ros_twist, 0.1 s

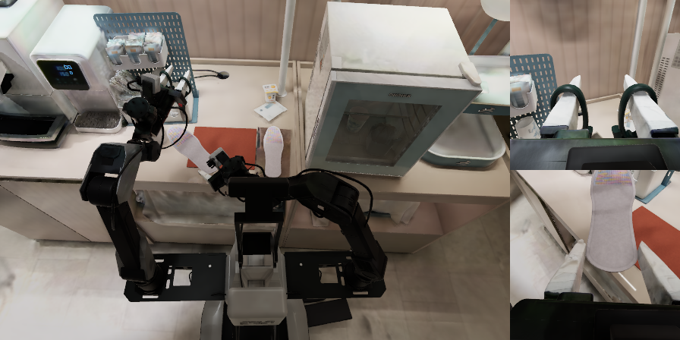R 301 144 184, 64 64 -41, 71 -71 0, 60. L 489 221 397, 89 -39 25, -40 -92 1, 53. Camera -184 12 966, 51 -1 -86, -2 -100 1

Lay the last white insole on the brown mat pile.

right_twist: {linear: {x: 0.005, y: -0.014, z: 0.040}, angular: {x: 0.00, y: 0.00, z: 0.00}}
right_gripper: {position: 0.044}
left_twist: {linear: {x: 0.000, y: 0.000, z: 0.000}, angular: {x: 0.00, y: 0.00, z: 0.00}}
left_gripper: {position: 0.054}
